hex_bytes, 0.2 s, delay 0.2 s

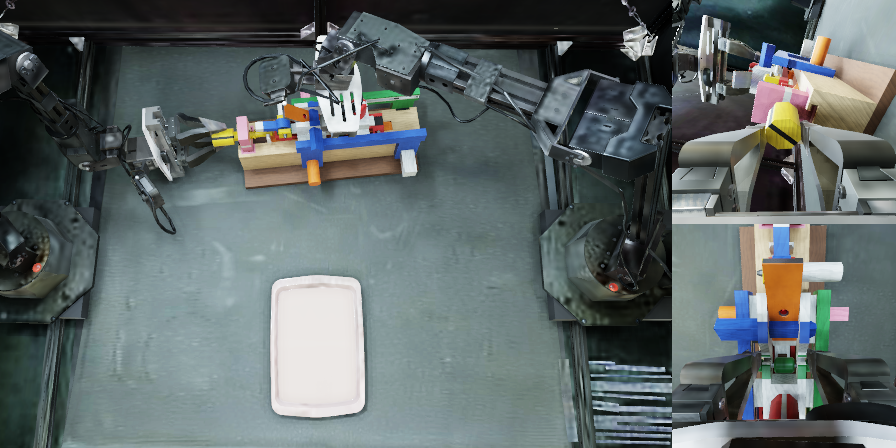R 2 860 398, -16 99 -3, -10 1 99, 40. L -177 901 383, 99 -1 12, 3 97 -23, 25. Camera 993, 1 97 25, 100 -1 0

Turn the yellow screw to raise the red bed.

800800800800800800FFF8017F88048007F6AC6FFF
